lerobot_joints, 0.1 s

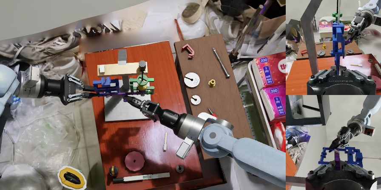R joints -39 40 -37 98 -53 3 22, 446 13 245, 57 81 -9, 1 10 99, 13. L joints 2 -43 51 -67 -46 -13 64, 483 94 217, -7 -87 -49, -100 8 0, 11. Camera 108 6 1352, 30 -4 -95, -13 -99 0
{"right_j1.pos": -39.1, "right_j2.pos": 40.2, "right_j3.pos": -36.7, "right_j4.pos": 97.8, "right_j5.pos": -53.2, "right_j6.pos": 2.7, "right_j7.pos": 22.3, "right_grip.pos": 12, "left_j1.pos": 2.2, "left_j2.pos": -43.1, "left_j3.pos": 51.3, "left_j4.pos": -66.6, "left_j5.pos": -45.7, "left_j6.pos": -13.1, "left_j7.pos": 63.7, "left_grip.pos": 10}

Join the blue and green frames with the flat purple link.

{"right_j1.pos": -39.6, "right_j2.pos": 40.9, "right_j3.pos": -36.8, "right_j4.pos": 96.4, "right_j5.pos": -53.0, "right_j6.pos": 3.4, "right_j7.pos": 24.4, "right_grip.pos": 0, "left_j1.pos": 2.2, "left_j2.pos": -43.1, "left_j3.pos": 51.3, "left_j4.pos": -66.6, "left_j5.pos": -45.7, "left_j6.pos": -13.1, "left_j7.pos": 63.7, "left_grip.pos": 9}
